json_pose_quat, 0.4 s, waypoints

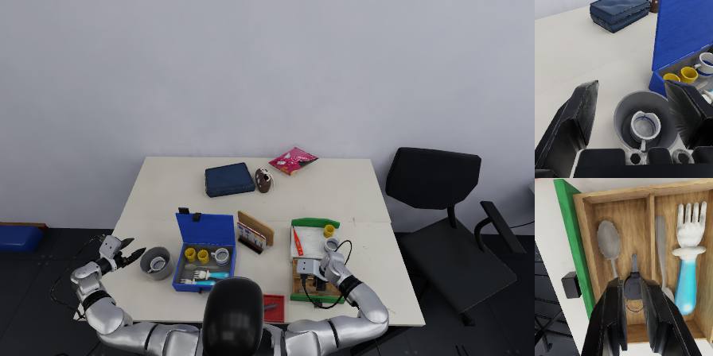R 221 -231 68, 1 19 -98, 99 -14 -2, 16. L 305 373 181, 78 -50 -37, -54 -84 0, 57. Camera -116 -47 1008, 66 -2 -75, -1 -100 1
{"right": {"position": [0.221, -0.231, 0.068], "rotation": [0.068, -0.753, -0.651, -0.064], "gripper": 0.016}, "left": {"position": [0.305, 0.373, 0.181], "rotation": [0.157, 0.795, -0.231, 0.539], "gripper": 0.057}}

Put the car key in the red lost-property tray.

{"right": {"position": [0.227, -0.233, 0.061], "rotation": [0.060, -0.755, -0.649, -0.070], "gripper": 0.015}, "left": {"gripper": 0.056}}
